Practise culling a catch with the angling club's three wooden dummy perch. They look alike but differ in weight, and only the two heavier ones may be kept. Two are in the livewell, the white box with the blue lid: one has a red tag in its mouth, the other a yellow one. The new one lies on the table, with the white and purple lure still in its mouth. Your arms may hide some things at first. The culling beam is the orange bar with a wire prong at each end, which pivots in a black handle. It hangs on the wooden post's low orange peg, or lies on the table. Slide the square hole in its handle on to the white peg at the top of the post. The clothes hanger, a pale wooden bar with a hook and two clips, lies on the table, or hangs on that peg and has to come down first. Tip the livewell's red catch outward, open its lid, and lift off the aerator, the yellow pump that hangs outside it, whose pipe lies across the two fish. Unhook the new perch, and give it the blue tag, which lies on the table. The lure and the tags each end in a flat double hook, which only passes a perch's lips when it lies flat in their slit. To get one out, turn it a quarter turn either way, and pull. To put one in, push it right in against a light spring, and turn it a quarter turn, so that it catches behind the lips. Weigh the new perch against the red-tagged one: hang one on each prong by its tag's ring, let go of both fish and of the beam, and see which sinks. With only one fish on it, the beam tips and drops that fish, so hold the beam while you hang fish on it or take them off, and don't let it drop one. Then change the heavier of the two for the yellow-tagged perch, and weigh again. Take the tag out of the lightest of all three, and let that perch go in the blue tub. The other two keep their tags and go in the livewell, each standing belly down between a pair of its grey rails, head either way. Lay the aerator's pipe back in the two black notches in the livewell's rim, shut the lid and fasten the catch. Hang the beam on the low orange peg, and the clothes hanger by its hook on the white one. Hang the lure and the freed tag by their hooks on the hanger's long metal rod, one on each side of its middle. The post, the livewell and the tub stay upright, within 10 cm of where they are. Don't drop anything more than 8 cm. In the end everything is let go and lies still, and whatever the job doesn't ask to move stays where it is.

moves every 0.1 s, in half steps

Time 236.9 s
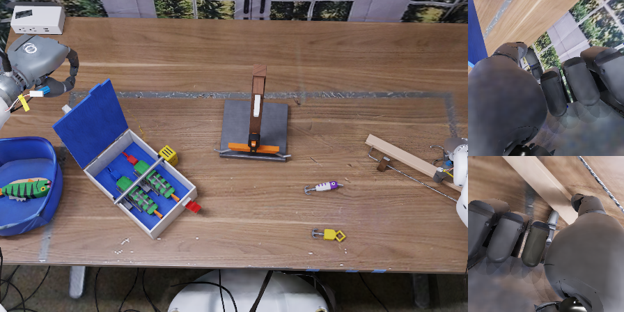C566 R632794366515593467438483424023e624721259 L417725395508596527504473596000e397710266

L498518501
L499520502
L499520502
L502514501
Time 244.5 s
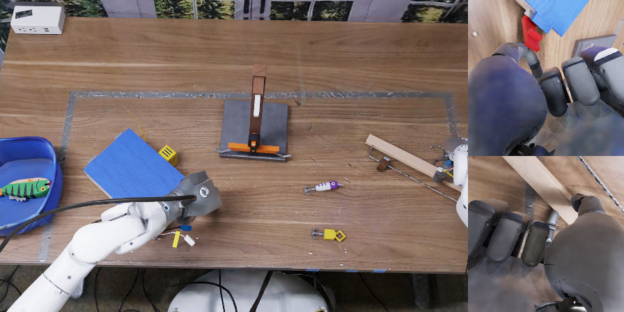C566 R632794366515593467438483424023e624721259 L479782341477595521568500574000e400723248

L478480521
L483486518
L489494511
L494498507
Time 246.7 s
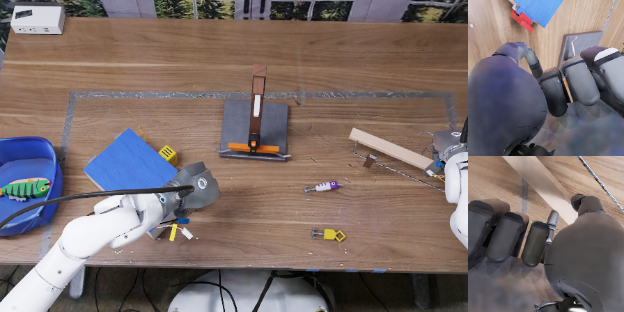C566 R617774364521597485447498415023e628718248 L479771341477595521567500574000e398720250

R451452499522486494490
R448446500527484493490
R450450501524486494490e508490469
R449452498522486494490e507490473
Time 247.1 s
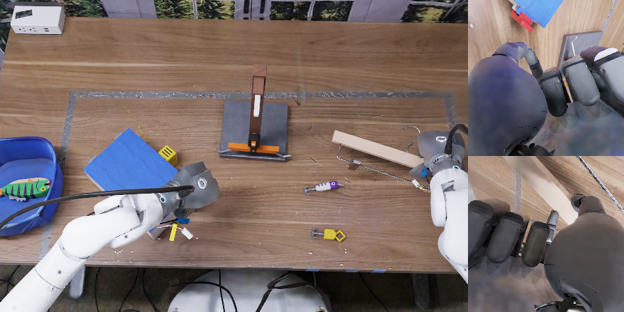C566 R606767363525597502456513411023e629718241 L479771341477595521567500574000e398720250

R446448500525484492490
R446452500524484494490
R449452498524486494490
R446450500525486492490
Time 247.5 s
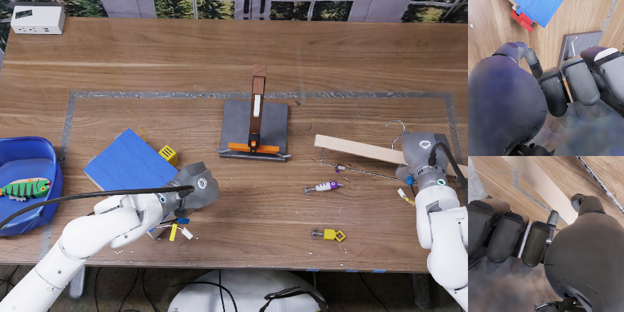C566 R595759362528594520467529410023e629718236 L479771341477595521567500574000e398720250

R446454500522486494490
R445456497524486496490
R441452496526488495490
R443456495524488494490
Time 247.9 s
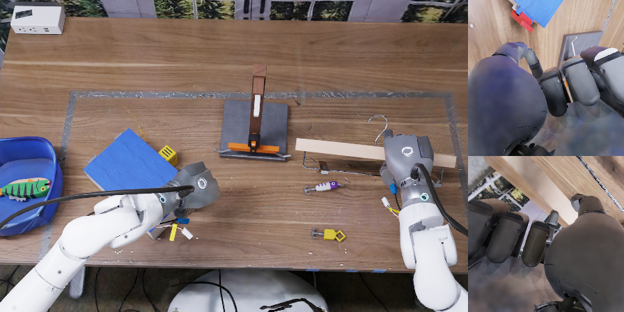C566 R584752361529588537476544414023e628720232 L479771341477595521567500574000e398720250

R439458494526490495490
R439458494528492495490
R436462493526492497490
R438462493528494497490
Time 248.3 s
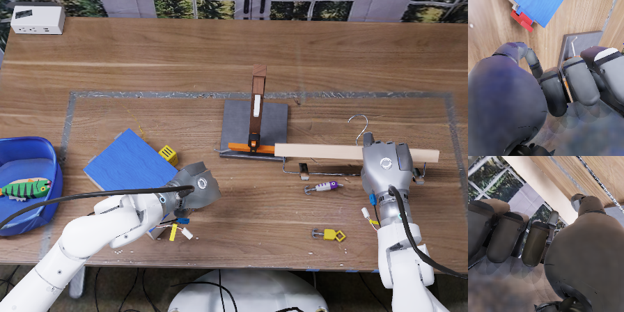C566 R572746359529579553482559422023e624725230 L479771341477595521567500574000e398720250

R434458492530496496490
R440468492526496497490
R441470490528498497490
R439468489532502496490
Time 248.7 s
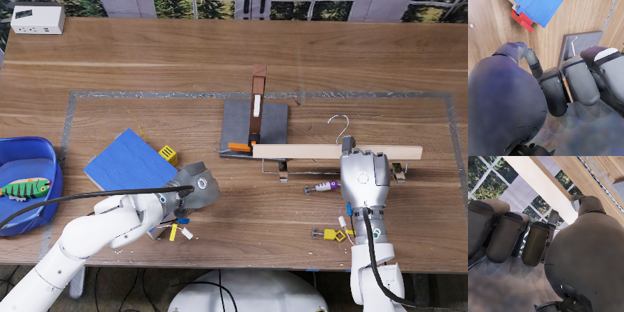C566 R560740356531566568485574434023e615733227 L479771341477595521567500574000e398719249

R442476490527502499490
R447480490525502501490 L474486497502492494522
R451474491527504499490 L448472492501484488522
R445474489528502497490 L430466489504480486516
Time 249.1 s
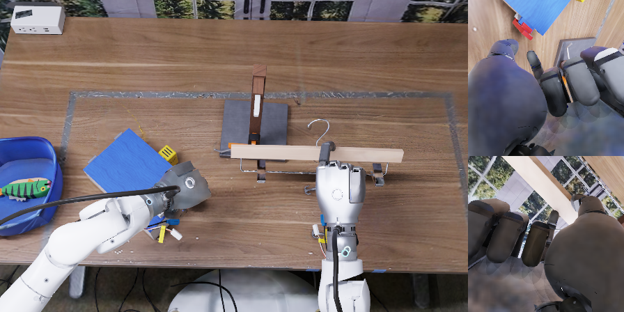C566 R549737353532553578484584449023e602742224 L473768340481596521562496578019e395716244

R466482495517502498490 L456478494502488492500
R468482495517502498490 L457478492502488492524
R460472493526504497490 L444468491504482486523
R445474489528504497490 L430464489504478485512
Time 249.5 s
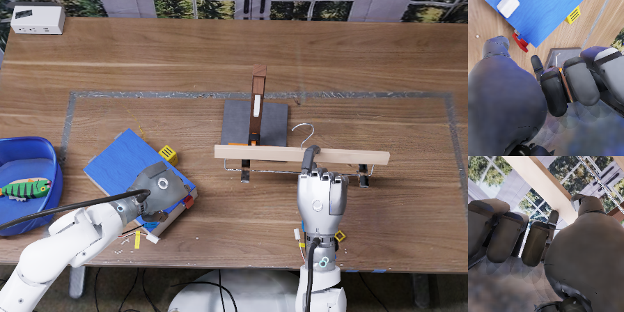C566 R540734351534542584484591461023e592746224 L463763338486597521553490584041e393712232

R466484495517502498490 L454476494503486490500
R466482497518502497490 L456476494502488492524
R460474493526504497490 L446468492503484488524
R445474489530502498490 L432464492504478485512
